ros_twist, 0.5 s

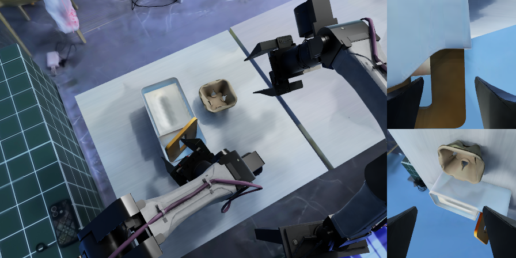R 430 -174 174, 32 36 -88, -90 -16 -40, 86. L 269 63 102, 54 47 -70, -63 77 2, 67. Camera 81 42 762, 35 -5 -94, -14 -99 0

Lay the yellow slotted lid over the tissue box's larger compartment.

right_twist: {linear: {x: 0.000, y: 0.000, z: 0.000}, angular: {x: 0.00, y: 0.00, z: 0.00}}
right_gripper: {position: 0.086}
left_twist: {linear: {x: 0.008, y: 0.006, z: -0.008}, angular: {x: -0.01, y: 0.00, z: 0.00}}
left_gripper: {position: 0.066}
